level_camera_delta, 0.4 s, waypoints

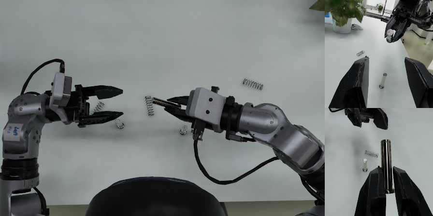R 17 528 138, -87 40 28, 25 -12 96, 12. L -86 532 145, 99 -6 9, 7 -20 -98, 41. Camera 718, 0 97 24, 100 0 0

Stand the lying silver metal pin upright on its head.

R500500500500500500488 L530492503508517487494
